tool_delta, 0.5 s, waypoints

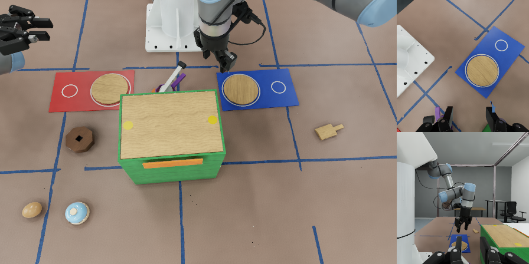R -343 468 473, 100 0 5, 5 -1 -100, 36. L 79 619 516, 12 98 15, 71 3 -71, 64. Camera 810, 4 91 41, 100 -4 0

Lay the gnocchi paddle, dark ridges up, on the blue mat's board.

R500500500500500500501 L594685554497490521499
